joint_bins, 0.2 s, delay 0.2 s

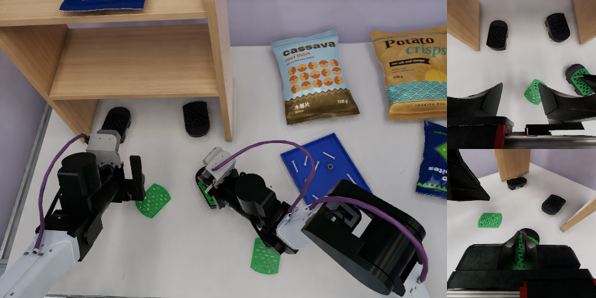R joints 52 123 50 62 0 1, 325 111 58, 61 77 -18, 78 -62 0, 6. L joints -3 67 26 5 0 0, 316 290 84, 81 -3 -59, -5 -100 -1, 83. Camera -14 -12 852, 46 9 -88, 4 -100 -8

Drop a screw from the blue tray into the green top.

128 128 128 128 128 128 0 128 128 128 128 128 128 242
